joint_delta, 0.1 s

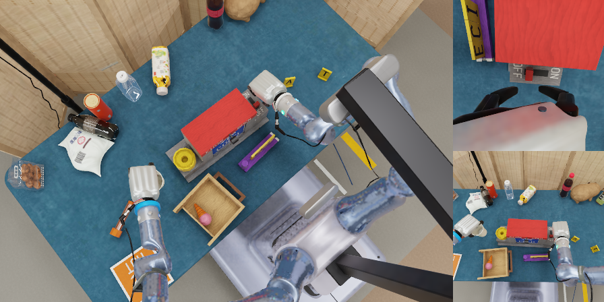R joints 70 -73 23 -114 13 79 -65, 454 -181 149, 0 0 -100, 100 4 0, 31, tips -2 75 130, 0 128 136, -11 89 83, -29 88 80, -49 93 78. L joints -45 -52 -10 -96 74 34 18, 470 271 165, 7 -9 -99, 84 -53 11, 70, tips 7 52 135, 9 139 143, 16 85 84, 33 86 78, 51 92 73. Camera 204 194 1292, 16 -15 -98, -66 -75 1

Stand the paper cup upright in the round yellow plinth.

R500500500500500500500498t500499500i500501500 L441517495428310499622480i500500500
